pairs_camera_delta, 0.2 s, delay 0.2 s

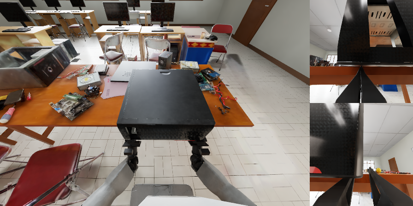R 259 157 593, 0 -99 -12, 100 0 -1, 34. L -138 165 604, 1 -100 -7, 100 1 0, 0. Base. Head 0 50. Camera 554, 0 -65 -76

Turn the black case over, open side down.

R: position x=-1 y=+3 z=+2 rotation rx=+0.5 ry=-0.1 rz=-0.1 grip=+2 | L: position x=+2 y=+2 z=-1 rotation rx=+0.9 ry=+0.7 rz=+0.1 | base forward=+0 left=+0 turn_left=+0.0 | head pan=+0.0 tilt=-0.1
